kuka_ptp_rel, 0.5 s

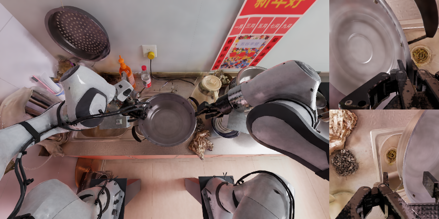R joints 45 -51 -36 -158 -6 124 23, 336 -177 304, 5 43 -90, 6 90 43, 56. L joints -37 -27 19 -155 -24 133 -1, 354 104 244, -5 -44 -90, 7 90 -44, 12. Camera 131 4 825, 42 -2 -91, -2 -100 2

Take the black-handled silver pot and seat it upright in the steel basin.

R: PTP_REL {A1 -0.46, A2 0.07, A3 -0.67, A4 -1.51, A5 0.04, A6 1.17, A7 -0.41}
R: GRIP(56.3)
L: PTP_REL {A1 -0.03, A2 -1.20, A3 -1.68, A4 2.17, A5 0.74, A6 -2.58, A7 -3.16}
L: GRIP(0.0)
